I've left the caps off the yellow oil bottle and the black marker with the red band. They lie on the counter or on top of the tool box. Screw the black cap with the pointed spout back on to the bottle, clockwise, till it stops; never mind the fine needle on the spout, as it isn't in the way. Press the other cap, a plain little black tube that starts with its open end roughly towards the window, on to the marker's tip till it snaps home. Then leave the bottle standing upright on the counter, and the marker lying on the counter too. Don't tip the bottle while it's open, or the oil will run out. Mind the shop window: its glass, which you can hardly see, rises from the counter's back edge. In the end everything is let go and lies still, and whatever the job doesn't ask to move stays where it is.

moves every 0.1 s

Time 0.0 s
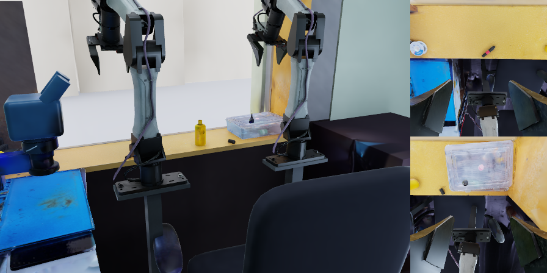C519 R561540606483589543592498539087 L424539550482588544593500538087

R499504499499497499500 L512506505502501502500
R498508498498495498500 L523512510503501503500
R497511496497492497500 L534516513506502505500
R495512496498490496500 L534510514510500507500
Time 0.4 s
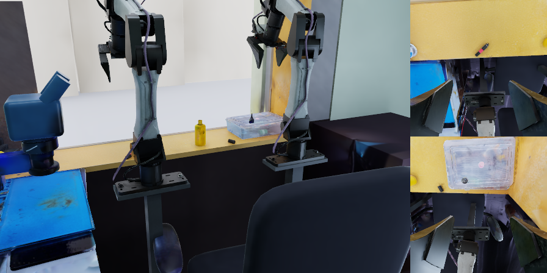C519 R561542605484590540591498542087 L434546552485589543595501531087

R494511496498489496500 L531507515513498508500
R495507498500492497500 L517500513512496507500
R496505498500492498500 L516503514512495506500
R496506498500491497500 L519506514512495507500
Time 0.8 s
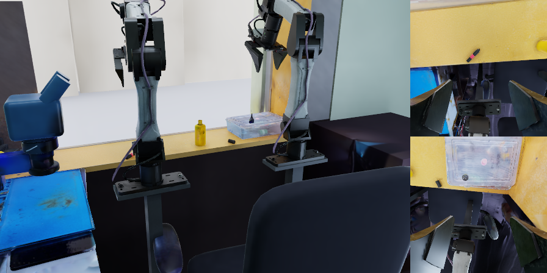C519 R560545604484592537588497548087 L443551555482585549596504529087

R496508496499490497500 L527512513513497507500
R496506496500492498500 L519504511512497505500
R496507497500492497500 L516503511514495505500
R495507496500491497500 L518505512515495505500
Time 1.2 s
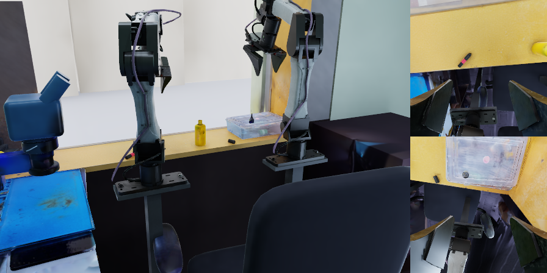C519 R559549604484593533584496554087 L452557557479582554596506527087

R495508496499489497500 L527513511515497506500
R497505496500492498500 L518505510513496504500
R498505497500492497500 L515504510515495504500
R496507496500491497500 L517506510517495504500
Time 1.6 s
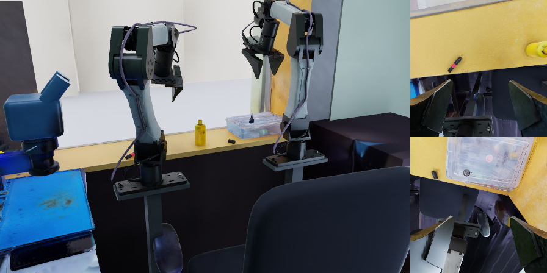C519 R558551603484594530580495560087 L461565558478577560597509524087

R496508495499490497500 L525513506517498504500
R497506496499492497500 L517505507515497502500
R498505497500492497500 L515504507517496502500
R497507497499491497500 L517506506519496501500
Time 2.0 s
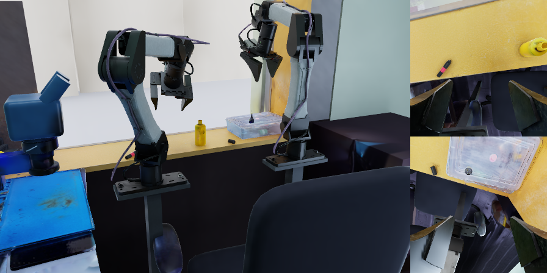C519 R557554602484595527575494566087 L470572557477571567597511521087

R497511496498490496500 L524514501519498502500
R497508496499492497500 L516506503516497501500
R497509497499491497500 L514505505518496500500
R497509498498491496500 L516506505520496499500
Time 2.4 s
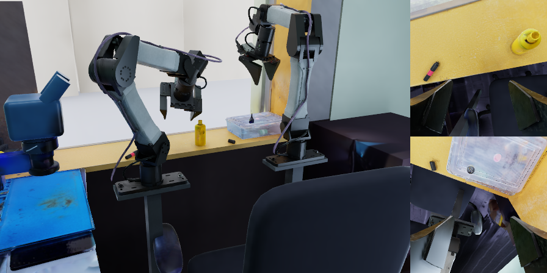C519 R556557601484596524570494571087 L477580555478563574598513518087

R496511497498490496500 L522514501520498500500
R495514497497488495469 L525516503522498499493
R496519497496487494469 L525515508524497498493
R497515499496489495481 L517508510520495497495
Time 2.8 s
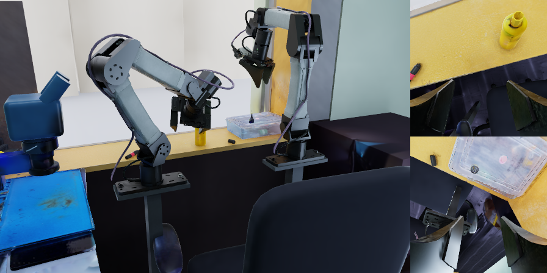C519 R554560600484597520562494578057 L485591552481552583598514513081

R497517500496489494500 L515503513520495496500
R496519501496488494500 L516500515521495495500
R495523500495486493500 L517504514520496496500
R495525501495485493500 L516505514519496497500
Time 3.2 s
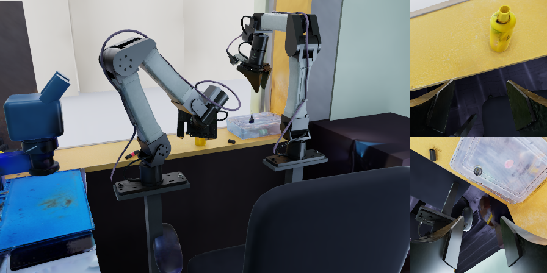C519 R552564600486598516555495584057 L490597554481543589598513514081

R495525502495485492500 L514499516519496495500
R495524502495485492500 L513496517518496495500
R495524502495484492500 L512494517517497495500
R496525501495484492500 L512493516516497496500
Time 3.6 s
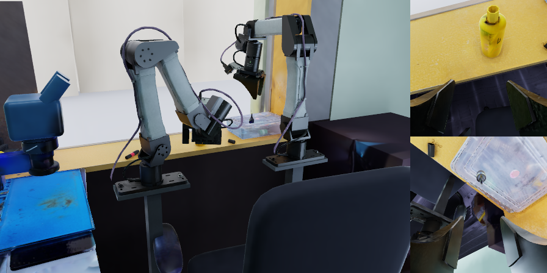C519 R549572601489599509541496591057 L494602558482531593598510516081

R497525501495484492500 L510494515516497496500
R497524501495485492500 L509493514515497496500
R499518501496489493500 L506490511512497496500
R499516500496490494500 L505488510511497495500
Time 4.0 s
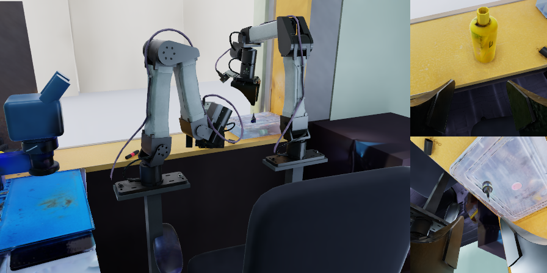C519 R547578602493600505529497596057 L497604561482523596598507517081

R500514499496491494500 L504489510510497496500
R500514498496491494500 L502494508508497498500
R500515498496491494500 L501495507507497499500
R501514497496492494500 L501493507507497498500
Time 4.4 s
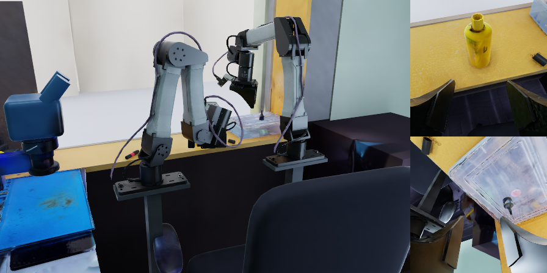C519 R546581603495600503522498597057 L498604563483518597598505517081

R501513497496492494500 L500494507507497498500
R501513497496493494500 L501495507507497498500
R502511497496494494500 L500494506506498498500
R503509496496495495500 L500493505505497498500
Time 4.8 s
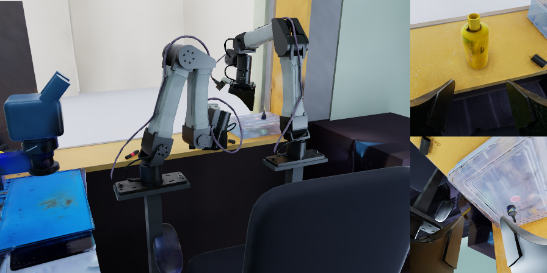C519 R545584603496600502517499598057 L499604564483514598599504516081

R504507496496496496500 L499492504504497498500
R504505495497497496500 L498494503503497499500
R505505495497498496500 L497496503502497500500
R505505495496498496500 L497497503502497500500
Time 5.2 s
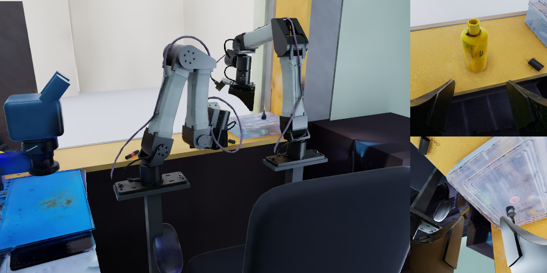C519 R545584604497600502516499599057 L500603565483513598599503517081

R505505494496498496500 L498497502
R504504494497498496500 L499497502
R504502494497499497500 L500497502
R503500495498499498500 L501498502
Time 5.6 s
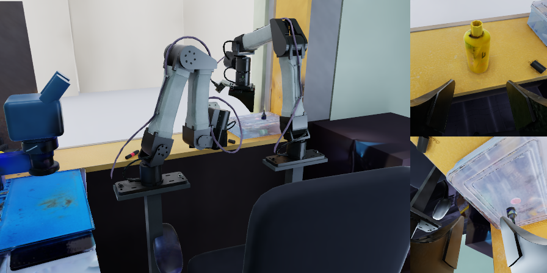C519 R545585603498600501514499599057 L499603565481512598598503519081

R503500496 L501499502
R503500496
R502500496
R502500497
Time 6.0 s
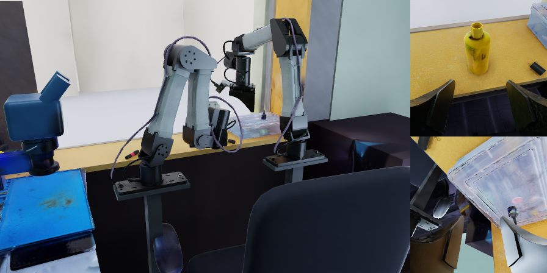C519 R546585603499600500514500599057 L499602565481511597598502519081

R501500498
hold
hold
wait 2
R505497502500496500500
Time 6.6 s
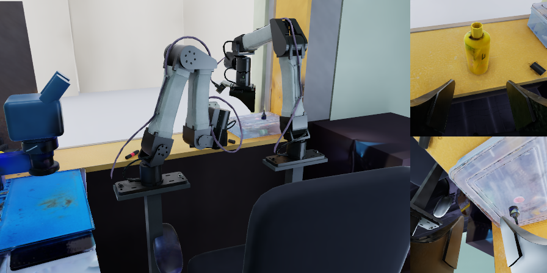C519 R546585602500600499514501599057 L499602565481511597598502519081

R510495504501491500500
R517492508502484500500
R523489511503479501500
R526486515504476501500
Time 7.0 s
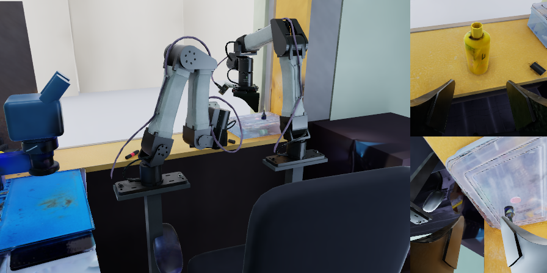C519 R550586604501600498499502600057 L499602565481511597598502519081

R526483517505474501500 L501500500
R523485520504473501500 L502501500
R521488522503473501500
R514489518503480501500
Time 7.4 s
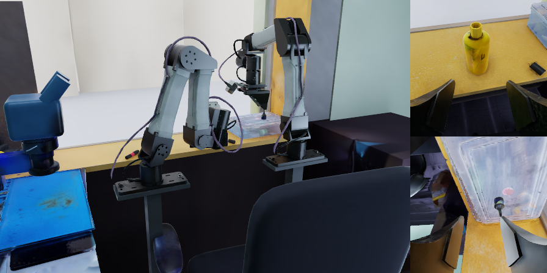C519 R557584608501600498475502597057 L499603565481511597598502519081

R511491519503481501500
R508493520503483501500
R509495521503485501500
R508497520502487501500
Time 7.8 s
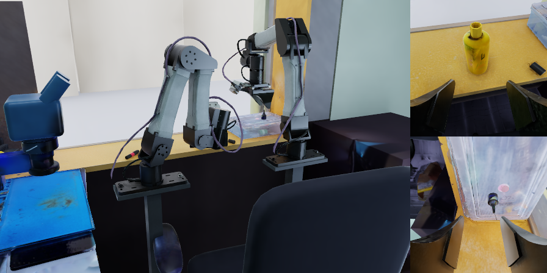C519 R560585612501600497460503592057 L499603565481511597598502519081

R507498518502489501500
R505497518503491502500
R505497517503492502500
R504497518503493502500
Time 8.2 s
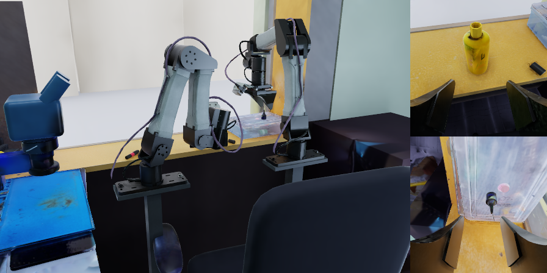C519 R562586614501600495451505587057 L499603565481511597598502519081

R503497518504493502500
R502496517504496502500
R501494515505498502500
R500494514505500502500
